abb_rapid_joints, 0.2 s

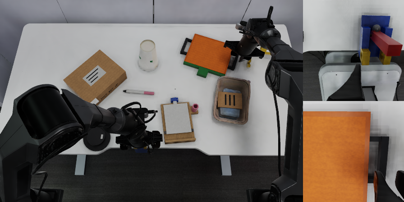R joints -1 155 -121 -3 51 20, 537 -331 57, 16 -4 -99, -35 -94 -2, 22. L joints -51 122 -52 0 19 -54, 185 40 66, -1 -9 -100, 4 -100 9, 71. Camera 10 -2 857, 39 2 -92, 1 -100 -1
T_ROB_R: MoveAbsJ [-1.2,154.7,-120.9,-2.5,50.6,20.3], vmax, fine, tool0;
T_ROB_R: g_MoveTo 22.0;
T_ROB_L: MoveAbsJ [-51.3,122.2,-51.5,-0.4,18.5,-54.4], vmax, fine, tool0;
T_ROB_L: g_MoveTo 70.7;

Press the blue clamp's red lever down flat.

T_ROB_R: g_MoveTo 22.2;
T_ROB_L: MoveAbsJ [-53.8,123.3,-53.3,8.8,23.4,-62.8], vmax, fine, tool0;
T_ROB_L: g_MoveTo 71.6;
